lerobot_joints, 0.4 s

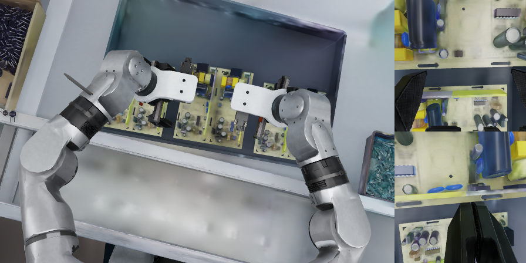R joints -70 -34 52 32 6 23 62, 368 -59 66, 17 44 -88, 98 -1 18, 0. L joints -75 44 -64 32 -19 23 -70, 339 86 64, -1 -45 -90, -100 -4 3, 82. Camera 152 -1 851, 18 4 -98, 23 -97 0
{"right_j1.pos": -70.4, "right_j2.pos": -34.3, "right_j3.pos": 52.2, "right_j4.pos": 32.1, "right_j5.pos": 6.0, "right_j6.pos": 22.9, "right_j7.pos": 62.1, "right_grip.pos": 0, "left_j1.pos": -74.9, "left_j2.pos": 43.7, "left_j3.pos": -63.7, "left_j4.pos": 32.2, "left_j5.pos": -19.0, "left_j6.pos": 23.0, "left_j7.pos": -70.5, "left_grip.pos": 100}

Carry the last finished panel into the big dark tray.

{"right_j1.pos": -69.2, "right_j2.pos": -25.4, "right_j3.pos": 52.5, "right_j4.pos": 49.7, "right_j5.pos": 4.5, "right_j6.pos": 6.5, "right_j7.pos": 58.1, "right_grip.pos": 0, "left_j1.pos": -72.2, "left_j2.pos": 34.0, "left_j3.pos": -64.1, "left_j4.pos": 44.4, "left_j5.pos": -16.4, "left_j6.pos": 11.6, "left_j7.pos": -66.0, "left_grip.pos": 100}
